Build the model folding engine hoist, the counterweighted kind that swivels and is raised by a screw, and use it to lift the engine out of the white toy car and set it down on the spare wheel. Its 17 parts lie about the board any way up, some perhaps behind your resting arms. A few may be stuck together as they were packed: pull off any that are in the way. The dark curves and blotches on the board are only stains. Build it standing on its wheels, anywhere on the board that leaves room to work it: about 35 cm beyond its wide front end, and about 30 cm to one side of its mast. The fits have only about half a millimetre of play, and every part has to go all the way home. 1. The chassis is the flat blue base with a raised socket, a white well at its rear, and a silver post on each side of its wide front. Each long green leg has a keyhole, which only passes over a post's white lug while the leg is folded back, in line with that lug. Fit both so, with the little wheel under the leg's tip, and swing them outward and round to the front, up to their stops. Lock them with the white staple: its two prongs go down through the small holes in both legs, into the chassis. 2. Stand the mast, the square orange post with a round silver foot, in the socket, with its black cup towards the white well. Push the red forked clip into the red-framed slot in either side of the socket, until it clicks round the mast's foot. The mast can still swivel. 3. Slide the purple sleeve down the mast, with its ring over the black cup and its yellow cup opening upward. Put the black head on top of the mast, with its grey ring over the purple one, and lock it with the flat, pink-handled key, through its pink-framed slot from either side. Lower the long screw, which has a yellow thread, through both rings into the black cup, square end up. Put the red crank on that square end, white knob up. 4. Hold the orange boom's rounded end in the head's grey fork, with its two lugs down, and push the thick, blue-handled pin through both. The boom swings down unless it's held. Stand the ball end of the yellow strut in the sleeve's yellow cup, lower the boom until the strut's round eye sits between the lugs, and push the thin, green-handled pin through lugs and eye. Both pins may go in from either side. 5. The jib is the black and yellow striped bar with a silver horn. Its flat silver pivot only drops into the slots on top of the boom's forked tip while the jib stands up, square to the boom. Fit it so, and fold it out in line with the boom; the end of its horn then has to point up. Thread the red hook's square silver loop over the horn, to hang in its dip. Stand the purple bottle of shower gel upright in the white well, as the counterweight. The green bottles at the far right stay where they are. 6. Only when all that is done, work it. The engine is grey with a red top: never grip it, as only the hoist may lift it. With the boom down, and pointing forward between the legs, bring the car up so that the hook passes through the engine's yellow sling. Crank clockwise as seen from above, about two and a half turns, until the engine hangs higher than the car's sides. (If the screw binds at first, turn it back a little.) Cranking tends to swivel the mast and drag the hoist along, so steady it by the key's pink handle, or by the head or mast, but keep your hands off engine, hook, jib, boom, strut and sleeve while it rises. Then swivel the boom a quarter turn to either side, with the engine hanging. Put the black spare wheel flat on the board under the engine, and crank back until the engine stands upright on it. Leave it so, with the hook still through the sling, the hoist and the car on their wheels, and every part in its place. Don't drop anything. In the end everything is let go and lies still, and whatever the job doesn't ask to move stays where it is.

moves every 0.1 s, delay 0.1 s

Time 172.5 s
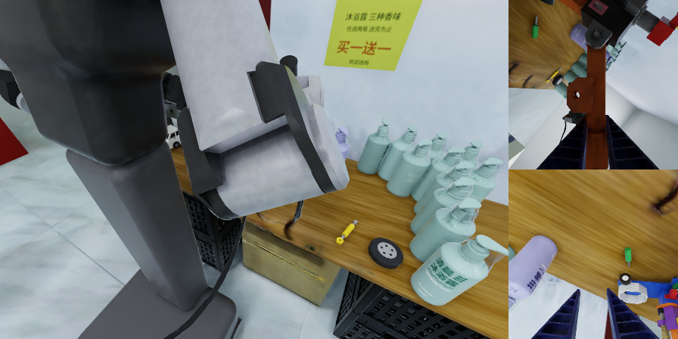C540 R537607382521590537402519507033e505534290 L472577423594530486532423555022e359552389

R550527453498527509500e488505500
R552527453497528508500e490510506
R550528454498528508500
R550527456498527508500
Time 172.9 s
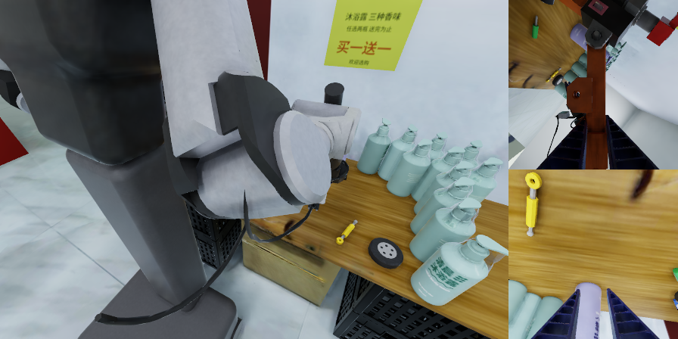C540 R557618365521594526410508544033e503536291 L472577423594530486532423555022e359552389

R547529458498526508500
R546530462498524507500e514512523
R533529475499516505500e511513523
R519527488500510503500
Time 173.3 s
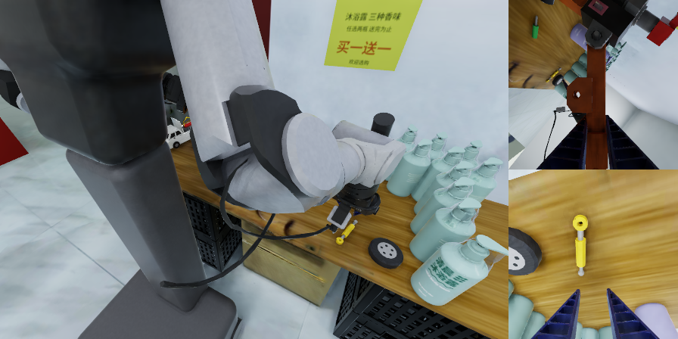C540 R574630350519597518428502569033e508539297 L472577423594530486532423555022e359552389

R507515496500505502500
R502505498
hold
hold
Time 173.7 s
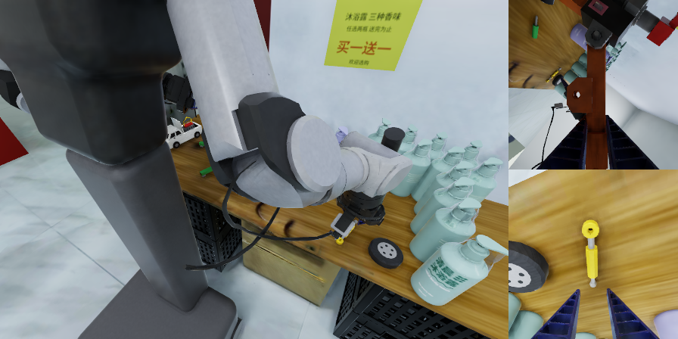C540 R576634350518597517431500572033e510541301 L472577423594530486532423555022e359552389

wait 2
R503508502
R504515504
R503522505501499500500
R503526505
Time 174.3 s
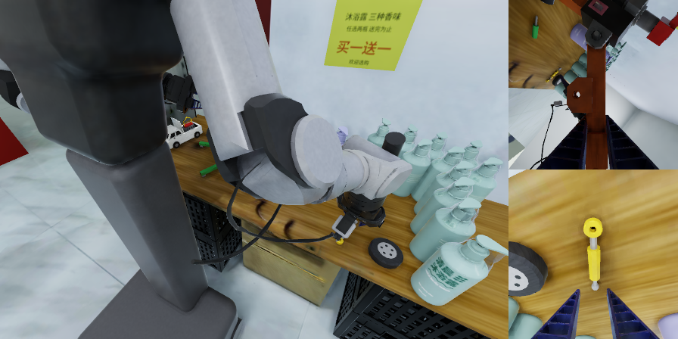C540 R578640351519597518430500572033e511542305 L472577423594530486532423555022e359552389

R501522503
R500516503
R499509501500500500466
R498504501500500501466
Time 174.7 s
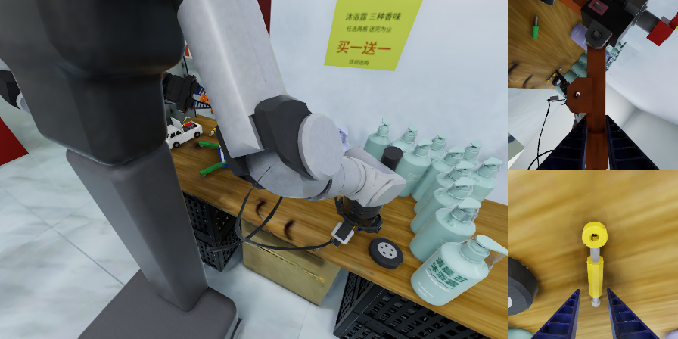C540 R579645352519597518430500572019e513543309 L472577423594530486532423555022e359552389

R498501500500500501481
R498501500500500500486
R498501499499500500486
R498501500500500500486
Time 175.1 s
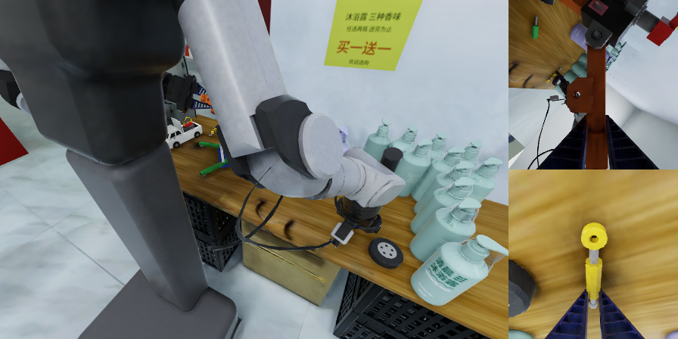C540 R579645352519597518430500572014e513544309 L472577423594530486532423555022e359552389

R498501500
hold
hold
hold
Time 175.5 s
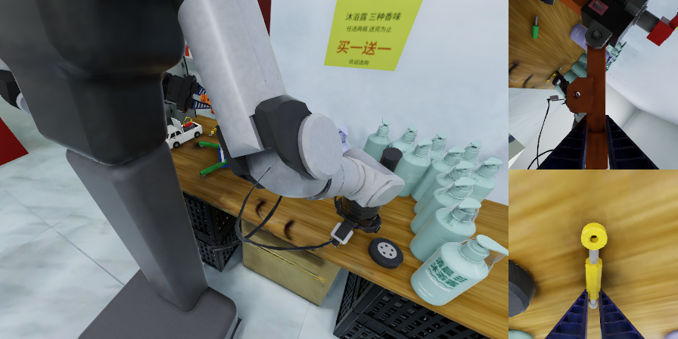C540 R579645352519596518430500572014e512543308 L472577423594530486532423555022e359552389

R498492500
R497482501500501501490
R484480513508502505490
R471482523515504508490
R454487528519506512490
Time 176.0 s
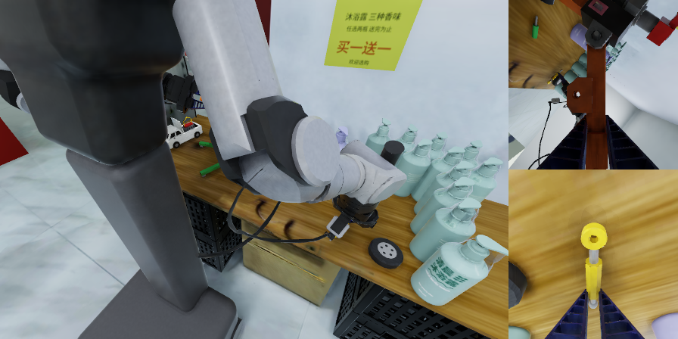C540 R571639357512595528434487574014e508543304 L472577423594530486532423555022e359552389

R447488533523507515490
R445490535524507516490
R446491534524508516490e466511505
R446493536523508516490e468512510
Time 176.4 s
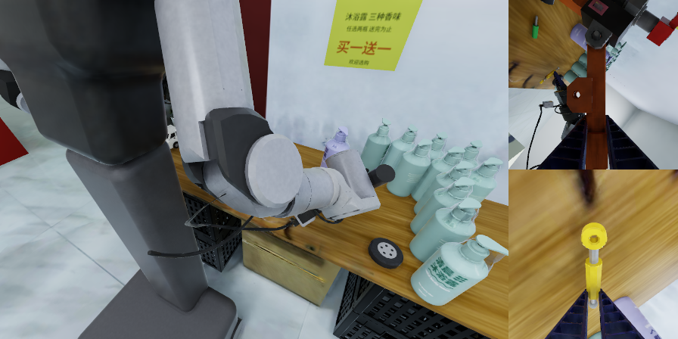C540 R547635372495581559448448568014e497546303 L472577423594530486532423555022e359552389

R448495536521509517490
R451498540518508518490
R453501545516508518490
R459500552509506521490
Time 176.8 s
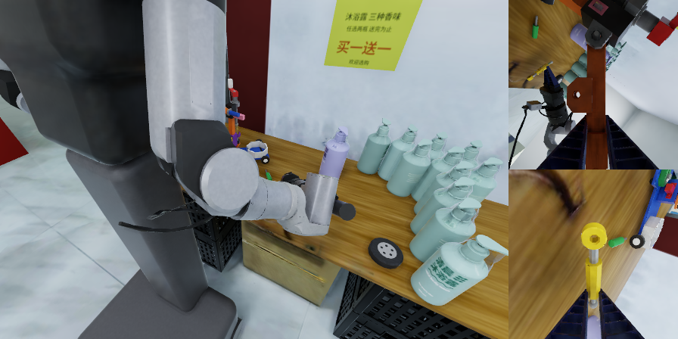C540 R526633388485559579473420554014e488550308 L472577423594530486532423555022e359552389

R461500554502504524490e509506518
R462485553498499526490e521502509
R457475545495494530490
R459463542495491531490
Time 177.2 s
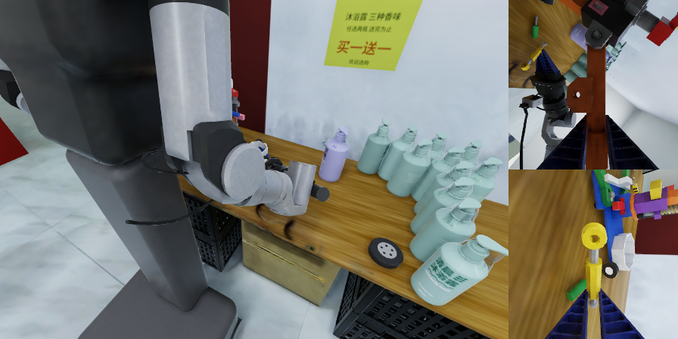C540 R508629408463551578510419558014e492552316 L472577423594530486532423555022e359552389

R458459539494489532490
R458460537494489530490
R457462537494490529490e525499537
R455472536494492524490e516500539
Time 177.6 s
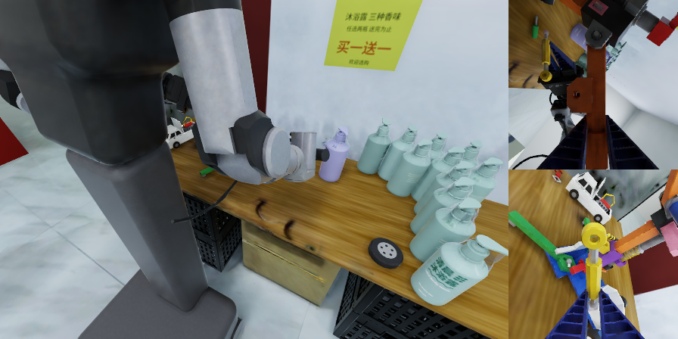C540 R487611425431531565538438569014e500553330 L472577423594530486532423555022e359552389

R456482536495493519490
R463491529498496512490
R475498522499498505490
R489502511
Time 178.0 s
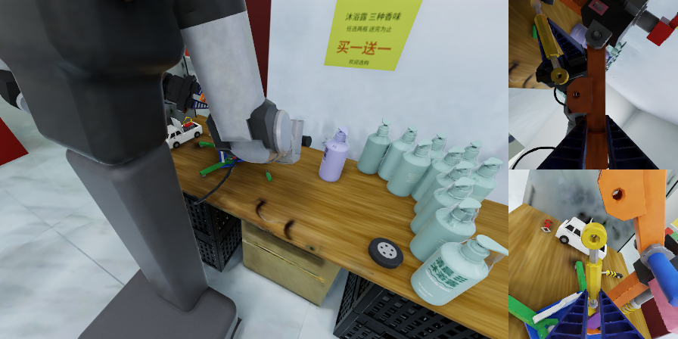C540 R474608435424522560543447573014e502553340 L472577423594530486532423555022e359552389

R497500505
R502500501
R502500501
R502500501
R502500501
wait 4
R502502500
R503503500501501499490
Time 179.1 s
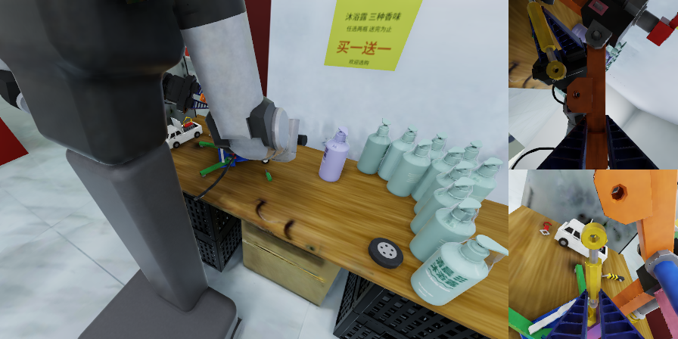C540 R474609436423522560542447574014e501553342 L472577423594530486532423555022e359552389

R503503500501502499490
R503503500
Re504499497
Re504499497
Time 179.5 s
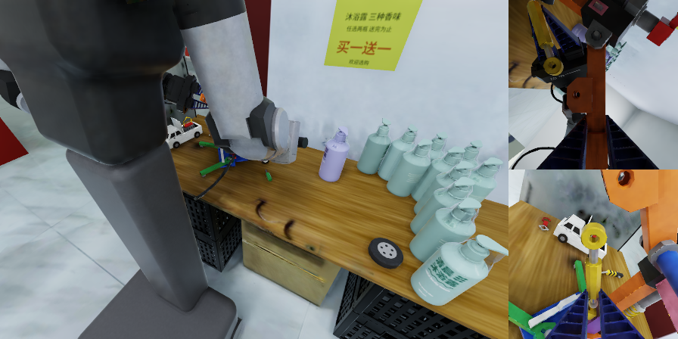C540 R475610436425522562544446572014e502553342 L472577423594530486532423555022e359552389

hold
hold
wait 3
R499500500500502501490
R498500501500503501490
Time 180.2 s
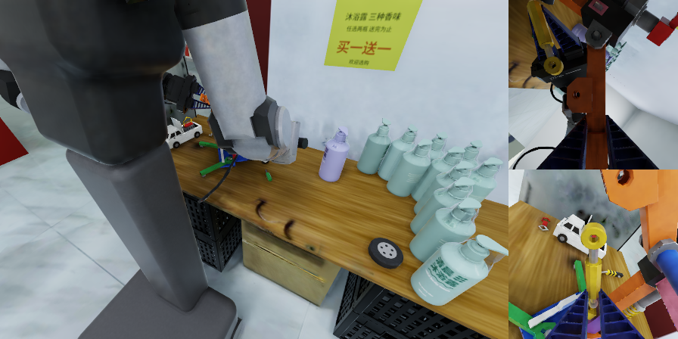C540 R475610436425523562544446572014e502553341 L472577423594530486532423555022e359552389

R498501500
R500502500
R501504500e507498503
R500506500e508497504
